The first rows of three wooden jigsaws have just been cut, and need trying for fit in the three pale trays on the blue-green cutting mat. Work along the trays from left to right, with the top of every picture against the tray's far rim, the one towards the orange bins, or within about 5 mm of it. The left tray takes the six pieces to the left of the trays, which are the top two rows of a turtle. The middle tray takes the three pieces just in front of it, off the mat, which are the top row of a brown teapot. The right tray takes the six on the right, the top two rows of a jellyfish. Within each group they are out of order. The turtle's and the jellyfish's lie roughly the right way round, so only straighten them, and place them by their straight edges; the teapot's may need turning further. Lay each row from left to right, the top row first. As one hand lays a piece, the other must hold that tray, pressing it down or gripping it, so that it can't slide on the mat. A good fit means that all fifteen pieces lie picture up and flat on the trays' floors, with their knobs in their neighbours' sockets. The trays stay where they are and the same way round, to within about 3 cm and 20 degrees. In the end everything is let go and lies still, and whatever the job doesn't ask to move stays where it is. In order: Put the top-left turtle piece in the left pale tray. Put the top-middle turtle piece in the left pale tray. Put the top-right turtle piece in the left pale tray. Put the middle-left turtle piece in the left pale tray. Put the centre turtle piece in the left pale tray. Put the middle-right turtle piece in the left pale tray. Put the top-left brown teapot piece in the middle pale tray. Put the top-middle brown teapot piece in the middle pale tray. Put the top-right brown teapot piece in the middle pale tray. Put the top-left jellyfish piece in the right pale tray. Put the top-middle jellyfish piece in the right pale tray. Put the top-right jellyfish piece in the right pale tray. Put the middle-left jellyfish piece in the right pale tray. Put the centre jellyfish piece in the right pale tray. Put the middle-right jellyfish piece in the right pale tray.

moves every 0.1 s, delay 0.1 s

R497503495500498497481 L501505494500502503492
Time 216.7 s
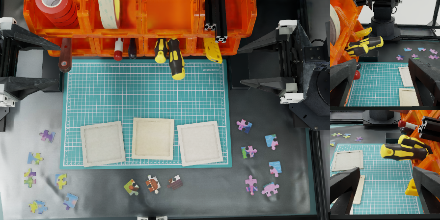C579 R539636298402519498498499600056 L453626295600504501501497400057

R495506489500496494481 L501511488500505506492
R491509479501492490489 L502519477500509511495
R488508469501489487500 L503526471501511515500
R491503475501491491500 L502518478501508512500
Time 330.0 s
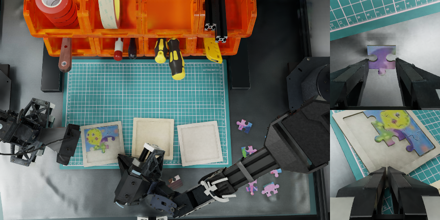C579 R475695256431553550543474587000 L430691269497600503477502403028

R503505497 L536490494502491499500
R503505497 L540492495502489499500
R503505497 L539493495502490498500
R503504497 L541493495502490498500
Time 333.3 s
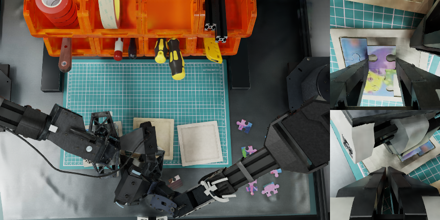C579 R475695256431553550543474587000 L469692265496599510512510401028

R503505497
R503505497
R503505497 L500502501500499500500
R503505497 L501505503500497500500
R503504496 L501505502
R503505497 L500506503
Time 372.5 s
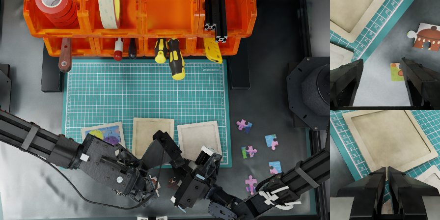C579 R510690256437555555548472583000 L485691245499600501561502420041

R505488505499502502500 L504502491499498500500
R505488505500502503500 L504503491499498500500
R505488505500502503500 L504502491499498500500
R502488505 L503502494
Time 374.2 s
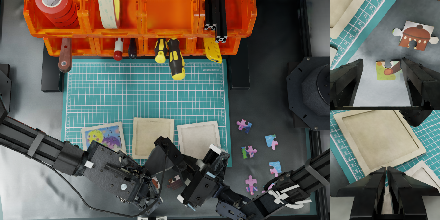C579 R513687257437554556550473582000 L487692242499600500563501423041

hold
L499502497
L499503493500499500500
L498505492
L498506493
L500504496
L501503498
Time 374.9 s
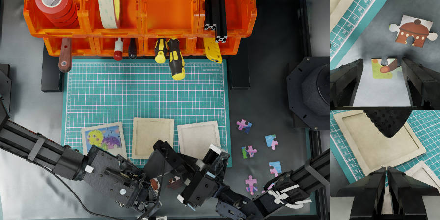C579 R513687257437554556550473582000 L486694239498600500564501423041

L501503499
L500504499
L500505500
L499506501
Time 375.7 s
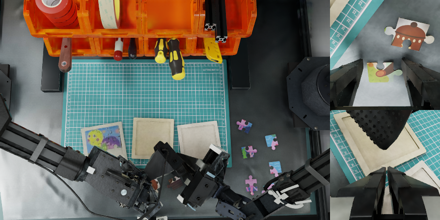C579 R513687257437554556550473582000 L487695239499600500564500423041

L497504502
L497503502
L497503501500499501483
L498502501500499501483
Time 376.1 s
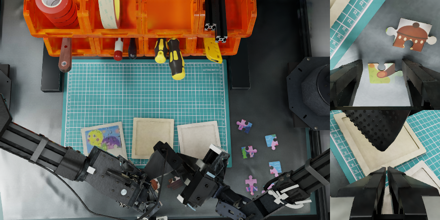C579 R513687257437554556550473582000 L487696239499600499564500423035

L498502502500500501490
L498501502
L498501502
L499501501
L500497501
L500494501
L500490503500503500500
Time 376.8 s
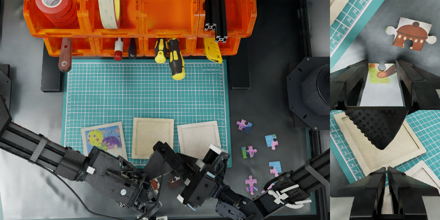C579 R513687257437554556550473582000 L486696239498600500564501423028

L501486504500506500500
R491508501 L504482514501512499500
R482515502 L507477523501516498500
R482520502 L512476533500518497500
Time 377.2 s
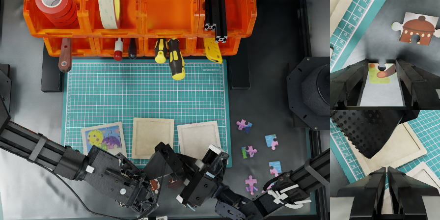C579 R510687257436553555550474583000 L485694242496600502553504415028

R488521502500499499500 L513479537500519498500
R495518500 L513482538500519498500
R498516499 L512484538501519498500
R500514499 L512487538501519498500
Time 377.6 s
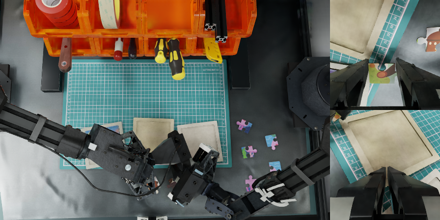C579 R507691258436554555549474583000 L487691255496600503530504405028

R501514499 L512489536501518498500
R501511499 L510490525500511497500
R502511498 L510491522500509497500
R502511499 L510492519500510497500
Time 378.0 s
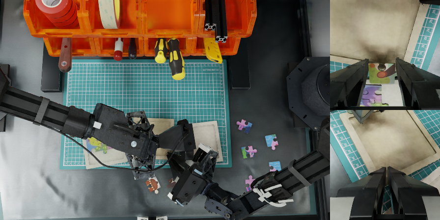C579 R507693258436554555550474583000 L489691265495600505512505401028

R502512498 L510493520500511497500
R502511498 L509493518500508497500
R502509498 L509494514500506497500
R501507498 L508494511500505497500
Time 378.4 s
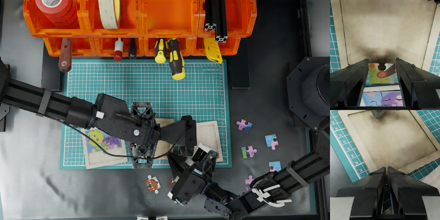C579 R507694258436554555550474583000 L490691270496600506501506400028

R501508498 L508495509500504498500
R501508498 L508496509500504498500
R501508498 L509497509500503498500
R502506498 L509498508500502497500
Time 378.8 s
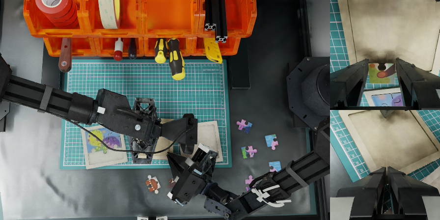C579 R507694258436553555550474583000 L491692273496600506495506400028

R503506499 L508499506
R503506499 L508498505
R503505499 L506499504
R503505499 L505499503
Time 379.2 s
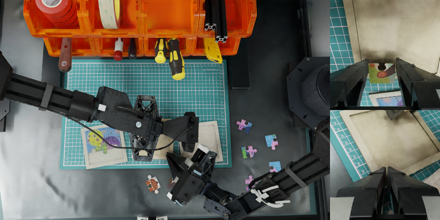C579 R507695258436553555550474583000 L492692273497600506495506400028

R503504499 L505498503
R503504499 L505498503
R503504499 L505498503
R503504499 L504498502
R503504499 L503498501
R503504499 L503498500
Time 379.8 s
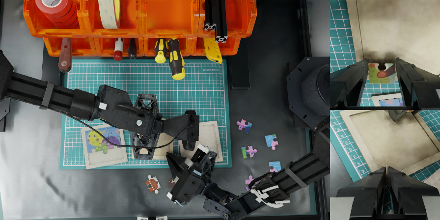C579 R507695258436553555550474583000 L492692274498600506495506400028

R503504499 L503498499
R503504499 L503498499
R503504499 L501499499
R503504499
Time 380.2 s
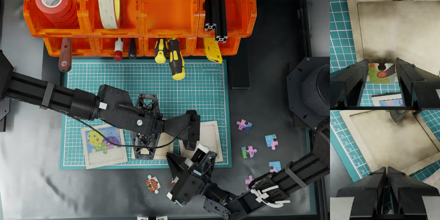C579 R507695258436553555550474583000 L493692274498600506495506400028

R503504499
R503504499
R503504499 L500502502500499500500
R503504499 L501504503500497500500
R503504499 L500506504500496501500
R503504499 L500504504
R503504499 L501503503
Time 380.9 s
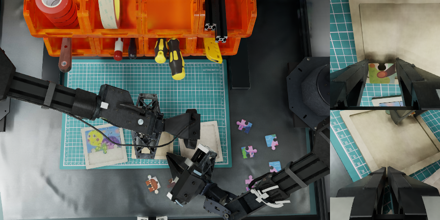C579 R507695258436553555550474583000 L493693275498600506497506400028

R503504499 L500502502
R503505499 L500502501
R503504499
R503504499 L500502501
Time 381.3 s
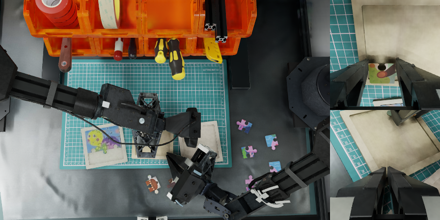C579 R507695258436553555550474583000 L493694276497600506498506400028

R503504499 L500502501
R503504499
R503504499
R503505499
R503504499
R503504499
R503504499
R503504499
R503504499
R503504499
R503505499
R503504499
R503504499
R503505499 L500500500500501499509
R503504499 L500500500500501499509
R503505499 L499501500500500500506
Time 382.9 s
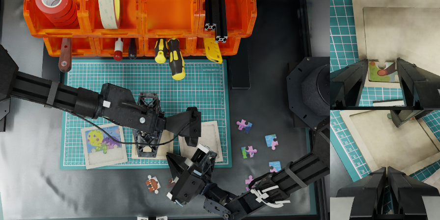C579 R507695258436553555550474583000 L494694275499600506498506400035

R503505499 L497501500
R503505499 L497500501
R503505500 L497501501
R503505499
R503505499
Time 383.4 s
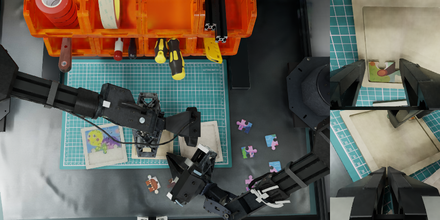C579 R507695258436553555550474583000 L493694276498600506498506400036

R503505499
R503505499
R503505499
R503505499
R503505499
R503505499 L501498499
R503505499
R503505499
R503505499
R503505499
R503505499
R503505499 L502494500
R503505499 L502490500
R501501500 L498487499500497499500
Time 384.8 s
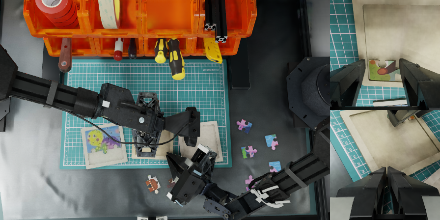C579 R507695258436553555550474583000 L493693276497600506498506400036

R500498500 L495487498500494499500
R500493500 L486486493500490498464
R500490500 L476487488501487498464
R500485500 L470487479509487487478
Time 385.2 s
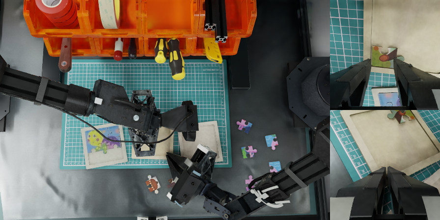C579 R507695258436553555549473583000 L489688275499600506512507401004

R500481500 L467488473517489477500
R499482500 L477494476513497482500
R498484500 L489499486507503491500
R501486500496501499500 L487501490510498487500
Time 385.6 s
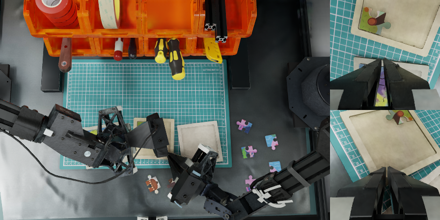C579 R507693257437555555549472583000 L481684267518596521524516404000

R504487500493501496500 L478500482516493477500
R510484499486503491540 L476500469521496470500
R516483499481505488540 L479503467523500469500
R515481495477508486532 L491506481524501469500
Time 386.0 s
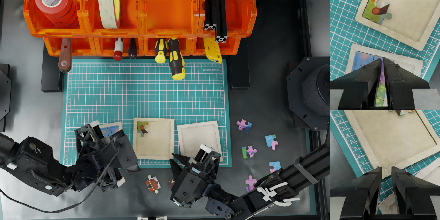C579 R511691255445568549548478585028 L474682260545579542543522413000

R511480490476509486512 L499510492526501470500
R499484483476511487500 L502510499519501481500
R487486478476512487500 L500509501512502493500
R480490478476513487500 L499508503506502500500
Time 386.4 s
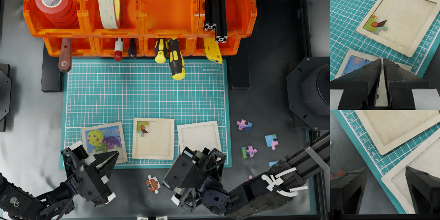C579 R514688250464587533555491583040 L475682258563555555551525417000

R477496480477514486500 L498509503504501501500
R477501481478515484500 L498509503504501501500
R476502482479516484500 L497509503504501502500
R477502482481517484500 L498506503503500502500
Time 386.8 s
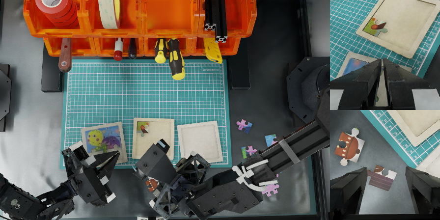C579 R507689242487598513568499573040 L475683258563554556550527418000

R476503482483517485500 L498504501
R480503484488517491500 L499502501
R482502487494517497500
R487500491497518501500
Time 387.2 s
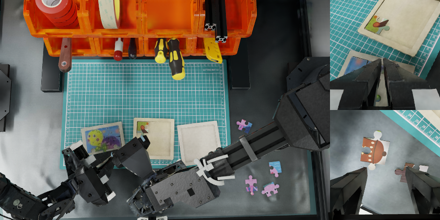C579 R501692237502600501582498557040 L475684259563553557550528418000

R490499492498518502500
R493495495499511502500
R495494496499504502500
R497493497
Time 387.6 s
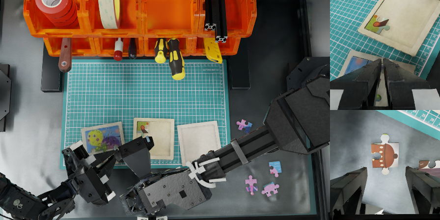C579 R499694236502600501590498543040 L474684259562553557550529418000

R497493497
R497493497
R497493497
R498494497
R498495499
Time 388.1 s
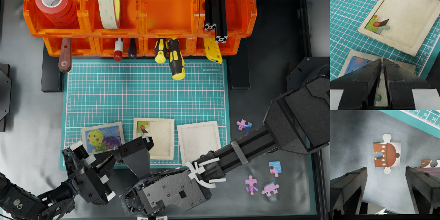C579 R498693236501600500590499543040 L474684259562553557550529418000

R499495499
R500496499
R499496499
R499496499
R499496500
R499496500
R499496500
R499498500
R499498500
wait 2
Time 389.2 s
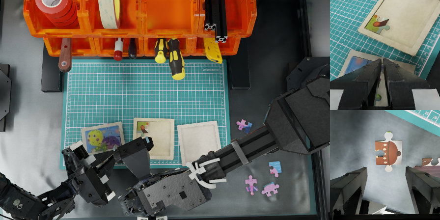C579 R498692235501600500590499543040 L474684259562553557550529418000

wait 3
R501505502
R501508503
R502509504500499499500
R502510505
R502511506500499499500
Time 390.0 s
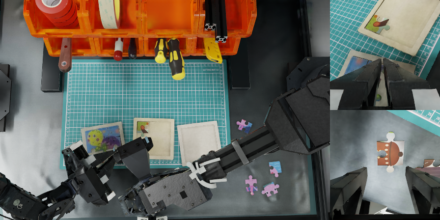C579 R498693235500600499590501545040 L474684259562553557550529418000

R502511507
R502510506
R502509506
R502509506
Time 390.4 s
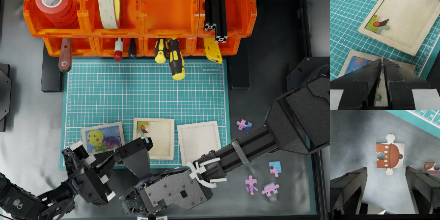C579 R498695235499600499589501546040 L474684259562553557550529418000

R502511506
R502511506
R502510506
R502511506
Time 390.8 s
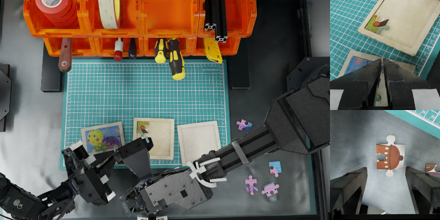C579 R498695235499600499589502546040 L474684259562553557550529418000

R502510506
R502509506
R503509506
R503509506
R502508506
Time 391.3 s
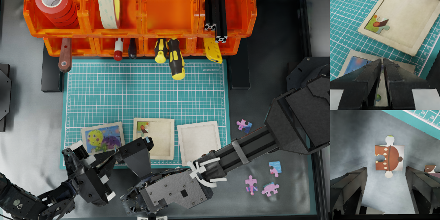C579 R499696236499600499589501546040 L474684259562553557550529418000

R500506505
R501505503
R501505501
R502505500
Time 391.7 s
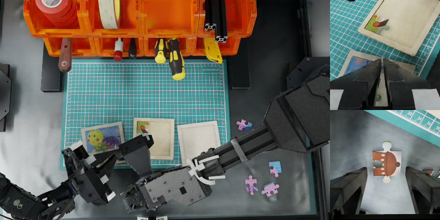C579 R498697237500600499589501545040 L474684259562553557550529418000

R501504500
R501502499
hold
hold
